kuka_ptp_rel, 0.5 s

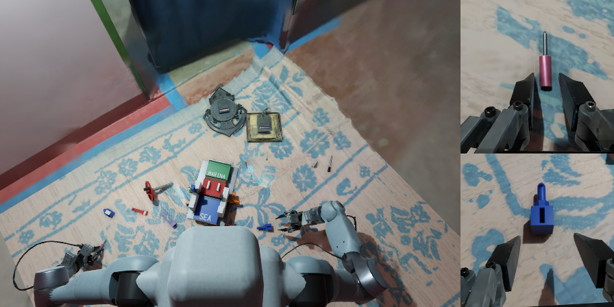R joints -67 46 5 65 -5 33 -65, 229 -256 55, -8 70 -71, 99 13 1, 54. L joints 73 -28 37 -32 -69 -38 36, 115 626 11, 44 -24 -86, -48 -88 0, 24. Camera 48 -24 1555, 35 0 -94, 0 -100 0

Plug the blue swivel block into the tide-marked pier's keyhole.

R: GRIP(53.9)
L: PTP_REL {A1 0.08, A2 -0.01, A3 -0.06, A4 0.06, A5 -0.23, A6 -0.13, A7 0.01}
L: GRIP(0.0)
